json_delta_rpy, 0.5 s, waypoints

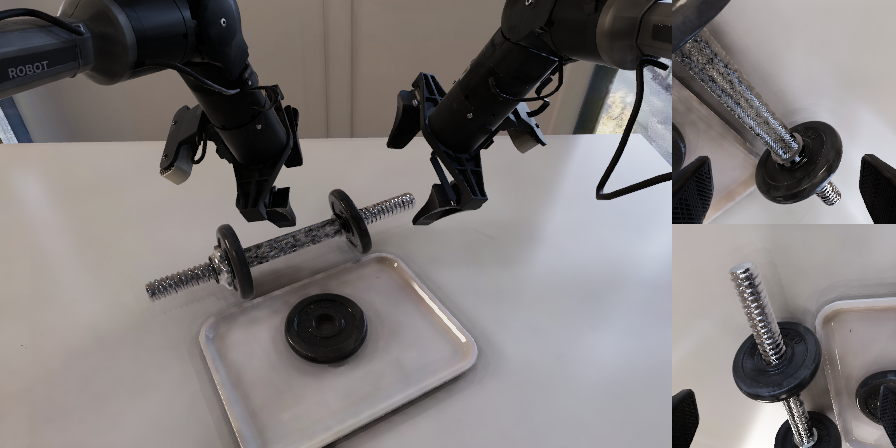R 467 -99 138, 26 42 -87, -90 -21 -37, 100. L 463 45 129, 30 -26 -92, 94 -6 33, 78. Camera -2 -16 460, 77 1 -64, 0 -100 -2

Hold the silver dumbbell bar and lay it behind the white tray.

{"right": {"position": {"x": 9.5, "y": 17.2, "z": -20.3}, "rotation": {"roll": 3.3, "pitch": 6.5, "yaw": -4.1}}, "left": {"position": {"x": 7.7, "y": -16.9, "z": -22.3}, "rotation": {"roll": -1.8, "pitch": 5.0, "yaw": 6.6}, "grip": 0.78}}
